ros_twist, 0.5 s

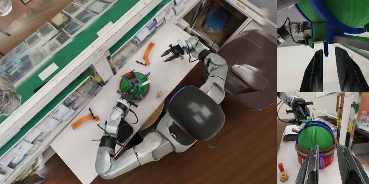R 263 -180 159, 22 97 5, 98 -22 1, 21. L 244 26 175, 28 -93 -25, 96 28 4, 14. Camera 82 155 919, 18 -16 -97, -67 -74 0

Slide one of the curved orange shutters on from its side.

right_twist: {linear: {x: 0.000, y: 0.000, z: 0.000}, angular: {x: 0.00, y: 0.00, z: 0.00}}
right_gripper: {position: 0.021}
left_twist: {linear: {x: -0.007, y: 0.032, z: 0.007}, angular: {x: 0.00, y: 0.00, z: 0.00}}
left_gripper: {position: 0.013}
